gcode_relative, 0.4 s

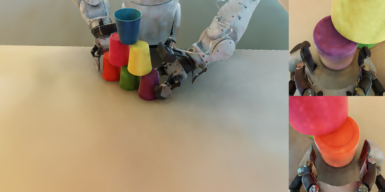R 239 -125 31, 83 30 -47, 34 -94 0, 87. L 336 16 31, 30 -83 -47, -94 -33 0, 85. Camera 959 -10 595, -71 0 -70, 0 100 1

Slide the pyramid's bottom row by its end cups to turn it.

T1 G91 G1 X1.8 Y0.4 Z-0.2 A-0.1 B0.0 C-0.2 S55.5
T2 G91 G1 X0.6 Y-1.8 Z0.0 A-0.1 B0.0 C0.5 S54.6
